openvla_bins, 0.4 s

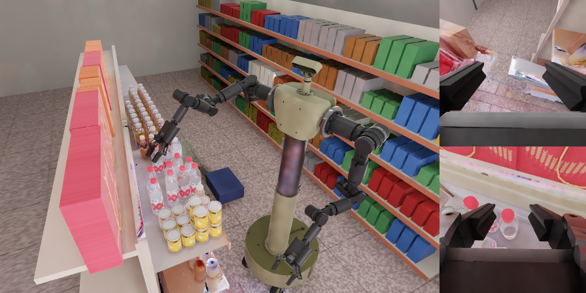R -341 55 1383, -55 84 0, -65 -43 62, 50. L 281 615 1301, -59 81 2, -63 -47 62, 78. Base. Camera 1096, 0 -83 -56

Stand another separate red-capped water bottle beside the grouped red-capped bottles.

126 121 127 127 128 129 170 128 128 128 128 128 128 255 128 128 128
